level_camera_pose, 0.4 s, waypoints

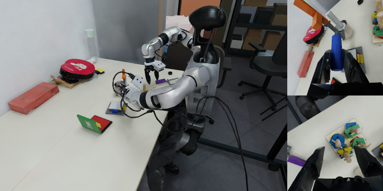R 55 505 877, 18 96 -19, -73 0 -68, 57. L -97 479 746, -32 36 88, 70 72 -3, 20. Camera 627, 0 57 82, 100 0 0
R514626469518596481427500432057 L476620436468536588570572497020

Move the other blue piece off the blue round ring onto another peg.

R514641469518596481428500431058 L476620436468536588570572497008
